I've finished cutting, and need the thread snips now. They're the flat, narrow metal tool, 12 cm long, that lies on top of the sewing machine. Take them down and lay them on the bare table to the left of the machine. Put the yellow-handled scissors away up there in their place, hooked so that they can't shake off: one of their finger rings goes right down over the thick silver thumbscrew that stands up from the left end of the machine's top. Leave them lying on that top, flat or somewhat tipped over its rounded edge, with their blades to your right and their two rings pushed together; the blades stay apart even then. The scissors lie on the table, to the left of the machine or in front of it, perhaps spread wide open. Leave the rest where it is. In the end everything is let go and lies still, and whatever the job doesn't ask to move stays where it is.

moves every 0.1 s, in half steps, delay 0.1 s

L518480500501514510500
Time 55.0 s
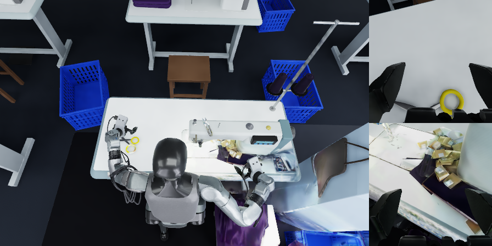C562 R579762337461559571590507543082e563727271 L428766394534562571591497458082e425742319

L536462498502526518500
L550448499503536526500
L552450497503538526500
L550450497503538528493
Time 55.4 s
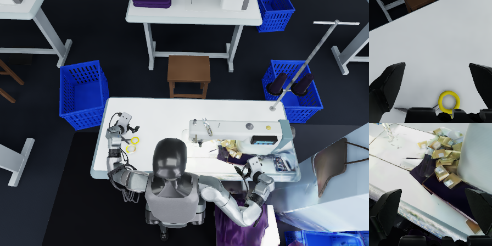C562 R579762337461559571590507543082e563727271 L435758394539565566581510442082e423738321

L550450497503536528493
L550452497501536528494
L548454495501536528500
L546454496501536528500
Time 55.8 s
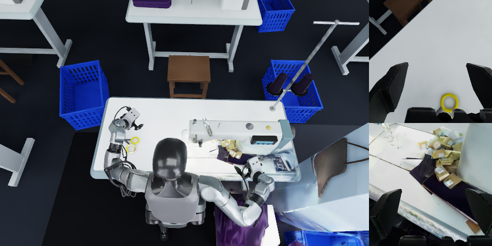C562 R579762337461559571590507543082e563727271 L444748394543570557563523425074e422731326

L546454496501536528500
L546454496501536528495
L544456496501536528495
L544456498503534528495
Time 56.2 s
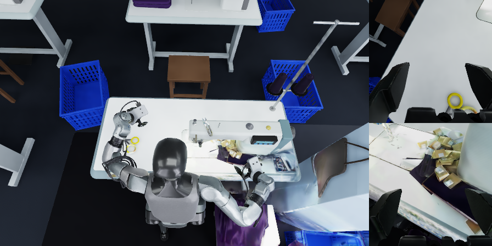C562 R579763337461559571590507543082e563727271 L454739393544576548539533414069e422722332

L542458498503534528500
L540460498503532528500
L542462496501534530500
L546466496501534530495e525446526
